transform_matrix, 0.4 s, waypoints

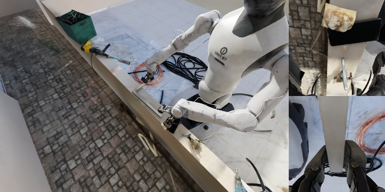R 245 -482 9, -1 1 -100, 23 -97 -1, 26. L 375 44 135, 6 -10 -99, -95 -32 -3, 120. Camera 742 273 1092, -26 -47 -84, -87 49 0
right matrix: 0.973 0.233 -0.011 0.245 0.233 -0.972 0.011 -0.482 -0.008 -0.014 -1.000 0.009; gripper: 0.026
left matrix: 0.314 -0.947 0.060 0.375 -0.943 -0.319 -0.096 0.044 0.110 -0.027 -0.994 0.135; gripper: 0.120

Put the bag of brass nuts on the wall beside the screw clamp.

right matrix: 0.973 0.232 -0.007 0.246 0.232 -0.973 0.006 -0.482 -0.005 -0.008 -1.000 0.010; gripper: 0.070
left matrix: 0.288 -0.954 0.081 0.371 -0.945 -0.297 -0.140 0.028 0.158 -0.036 -0.987 0.081; gripper: 0.095
